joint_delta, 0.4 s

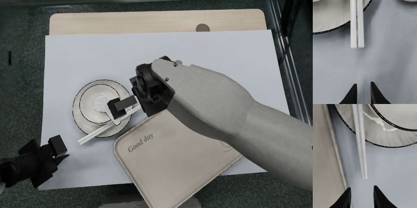R joints -49 -29 70 91 32 -34 84, 551 -2 95, 4 6 -100, 92 40 6, 25. L joints -8 52 -19 -113 4 41 48, 418 240 46, 21 -45 -87, -89 -46 2, 15. Camera 411 21 671, 22 -8 -97, -6 -100 7

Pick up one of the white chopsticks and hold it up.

R457523557466480526509500 L516486487508493508491499
